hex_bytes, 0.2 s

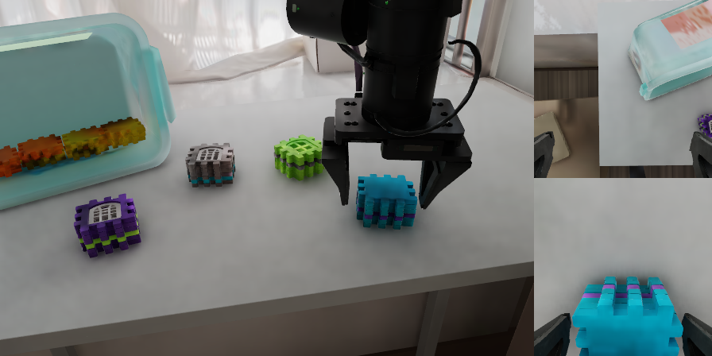R 106 227 345, 2 100 8, 99 -1 -15, 70. L -391 -62 337, -7 88 46, 99 1 13, 90. Camera 251, -2 51 86, 100 4 0

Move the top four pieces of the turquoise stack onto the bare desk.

7FE7F67FE800800800423800800800800800800000
